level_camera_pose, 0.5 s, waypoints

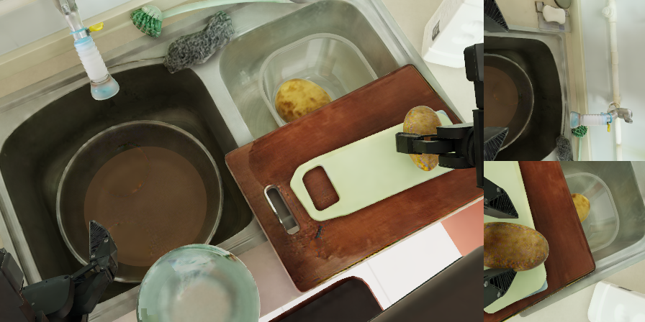R 284 736 275, -15 90 40, 98 9 16, 61. L -240 636 111, -24 58 78, 95 -2 31, 108. Camera 1015, 0 95 31, 100 0 0
R571684319485590540598509516061 L440659278476558578595498531108

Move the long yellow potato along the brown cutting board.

R567684334467590529582512557019
